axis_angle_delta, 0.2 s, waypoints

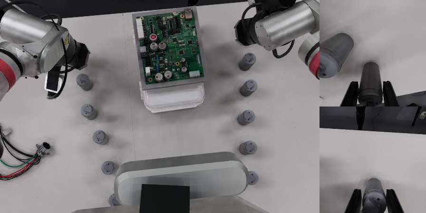R 474 -293 59, 33 3 -95, 7 -100 -1, 34. L 455 194 57, 13 -5 -99, 34 94 0, 34. Camera 134 -9 944, 18 -2 -98, -10 -99 0

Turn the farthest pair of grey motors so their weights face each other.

right position: 0.1 -0.2 0.0; rotation: 0.00 -0.01 1.00 8.1; gripper: 2.4
left position: 0.1 0.0 0.0; rotation: 0.01 -0.06 -1.00 6.5; gripper: 2.4
